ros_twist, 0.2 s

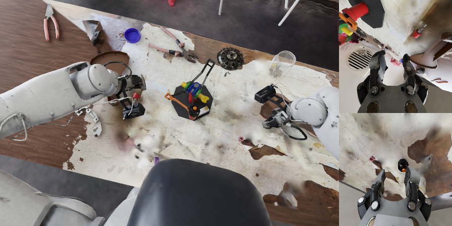R 469 -305 98, 9 14 -99, 72 -69 -3, 53. L 477 223 164, 45 -29 -84, -30 84 -45, 43. Camera 159 27 868, 31 7 -95, 22 -98 0

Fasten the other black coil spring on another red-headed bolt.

right_twist: {linear: {x: 0.031, y: -0.113, z: -0.017}, angular: {x: -0.54, y: 0.40, z: -0.09}}
right_gripper: {position: 0.055}
left_twist: {linear: {x: 0.026, y: 0.086, z: -0.044}, angular: {x: 0.39, y: 0.39, z: -0.44}}
left_gripper: {position: 0.043}
